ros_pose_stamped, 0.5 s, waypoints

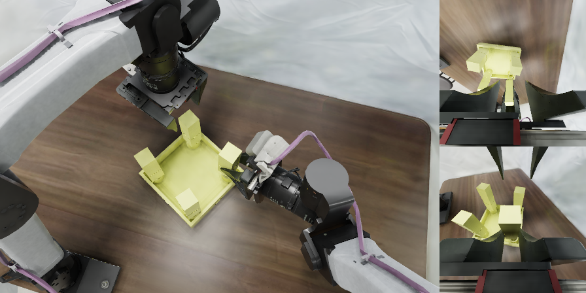R 273 18 111, 32 93 -18, 95 -33 1, 29. L 323 124 177, 9 11 -99, 94 -34 5, 62. Camera 83 -15 683, 36 10 -93, 27 -96 0
right_pose: {position: {x: 0.2729, y: 0.0175, z: 0.1113}, orientation: {x: -0.624, y: -0.449, z: -0.524, w: 0.368}}
right_gripper: {position: 0.0295}
left_pose: {position: {x: 0.3233, y: 0.1241, z: 0.1766}, orientation: {x: -0.817, y: -0.572, z: -0.068, w: 0.020}}
left_gripper: {position: 0.0621}

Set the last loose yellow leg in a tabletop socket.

right_pose: {position: {x: 0.2747, y: 0.0168, z: 0.1024}, orientation: {x: -0.636, y: -0.445, z: -0.517, w: 0.362}}
right_gripper: {position: 0.0000}
left_pose: {position: {x: 0.3235, y: 0.1240, z: 0.1754}, orientation: {x: -0.817, y: -0.572, z: -0.067, w: 0.021}}
left_gripper: {position: 0.0618}
